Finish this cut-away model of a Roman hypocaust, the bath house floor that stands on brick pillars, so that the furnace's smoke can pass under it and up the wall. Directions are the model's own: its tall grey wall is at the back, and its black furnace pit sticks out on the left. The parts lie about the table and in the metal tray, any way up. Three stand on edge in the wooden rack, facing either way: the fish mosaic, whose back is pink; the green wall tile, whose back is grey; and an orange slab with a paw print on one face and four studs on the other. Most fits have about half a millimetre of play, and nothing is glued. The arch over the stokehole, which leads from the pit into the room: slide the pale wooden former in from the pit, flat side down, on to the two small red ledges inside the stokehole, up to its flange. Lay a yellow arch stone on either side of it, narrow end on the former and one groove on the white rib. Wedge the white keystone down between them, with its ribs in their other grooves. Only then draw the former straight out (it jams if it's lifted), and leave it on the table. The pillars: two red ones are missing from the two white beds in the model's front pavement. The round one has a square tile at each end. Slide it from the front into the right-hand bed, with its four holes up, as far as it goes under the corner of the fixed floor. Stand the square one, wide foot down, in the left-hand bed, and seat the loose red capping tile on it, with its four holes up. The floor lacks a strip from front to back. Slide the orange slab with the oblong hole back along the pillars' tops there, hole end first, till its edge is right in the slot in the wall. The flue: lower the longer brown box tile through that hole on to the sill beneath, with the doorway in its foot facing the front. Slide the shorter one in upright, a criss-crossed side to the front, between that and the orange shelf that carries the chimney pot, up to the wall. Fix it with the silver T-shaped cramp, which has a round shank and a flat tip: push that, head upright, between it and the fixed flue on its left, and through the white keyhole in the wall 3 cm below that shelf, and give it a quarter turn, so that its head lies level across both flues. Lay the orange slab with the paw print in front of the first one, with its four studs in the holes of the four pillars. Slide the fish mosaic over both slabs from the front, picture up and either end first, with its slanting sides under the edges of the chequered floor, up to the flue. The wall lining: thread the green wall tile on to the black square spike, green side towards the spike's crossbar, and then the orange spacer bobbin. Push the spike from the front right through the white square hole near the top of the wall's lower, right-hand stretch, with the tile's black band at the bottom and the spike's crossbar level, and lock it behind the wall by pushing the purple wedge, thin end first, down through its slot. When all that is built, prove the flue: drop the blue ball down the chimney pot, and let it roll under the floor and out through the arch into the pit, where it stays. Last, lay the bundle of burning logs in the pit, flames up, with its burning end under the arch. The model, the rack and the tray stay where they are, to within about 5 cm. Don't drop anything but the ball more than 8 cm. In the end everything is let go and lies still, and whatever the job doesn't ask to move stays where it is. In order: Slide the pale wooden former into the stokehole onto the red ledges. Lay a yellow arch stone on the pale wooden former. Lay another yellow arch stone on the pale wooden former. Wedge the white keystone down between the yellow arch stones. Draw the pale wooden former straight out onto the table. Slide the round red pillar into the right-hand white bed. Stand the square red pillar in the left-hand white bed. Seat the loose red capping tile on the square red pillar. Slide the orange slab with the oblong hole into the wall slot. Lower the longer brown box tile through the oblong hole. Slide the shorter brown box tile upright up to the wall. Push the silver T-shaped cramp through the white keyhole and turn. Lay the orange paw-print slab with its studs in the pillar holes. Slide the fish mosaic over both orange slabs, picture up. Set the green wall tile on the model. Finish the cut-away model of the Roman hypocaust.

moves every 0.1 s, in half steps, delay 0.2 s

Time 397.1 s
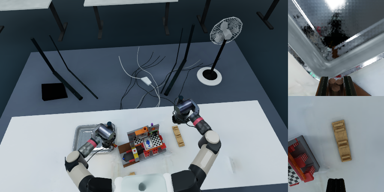C555 R564795396500600499600500499000e590731337 L428834370496600500540502592021e399758316

L513484489502472502490e498504496
L513484489504476502490e498504496
L513486491504478502490e498504496
L509488493504480502490e498502498
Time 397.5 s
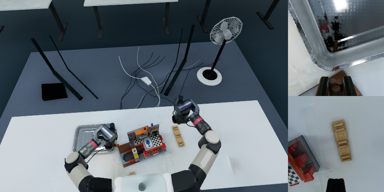C555 R564795396500600499600500499000e590731337 L431831368494600501519500598021e398759315

L506490494504482502490e498502498
L506492494502486500490e498502498
L504492496502490500490e500502498
L502494498e500502498
